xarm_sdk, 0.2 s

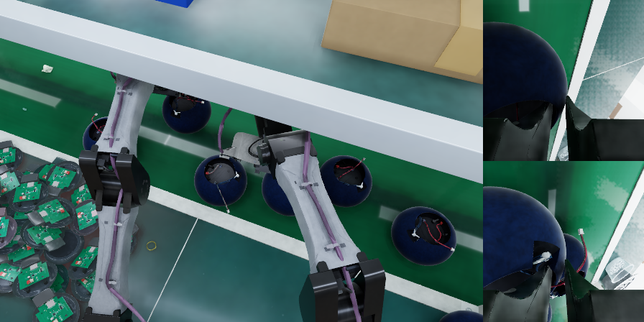R 482 14 133, 48 5 -87, 87 10 48, 12. L 605 358 137, 54 11 -83, 82 16 55, 13. Camera 60 -17 809, 48 19 -85, 37 -93 0
right.set_servo_cartesian([481.9, 14.0, 133.3, 151.0, 0.0, 96.2])
right.set_gripper_position(122)
left.set_servo_cartesian([605.1, 358.1, 137.1, 146.4, -0.1, 101.0])
left.set_gripper_position(131)

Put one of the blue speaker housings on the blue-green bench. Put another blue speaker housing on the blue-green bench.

right.set_servo_cartesian([481.9, 12.6, 140.2, 150.4, 0.2, 96.2])
right.set_gripper_position(0)
left.set_servo_cartesian([606.3, 359.0, 137.7, 146.1, 0.3, 101.0])
left.set_gripper_position(0)
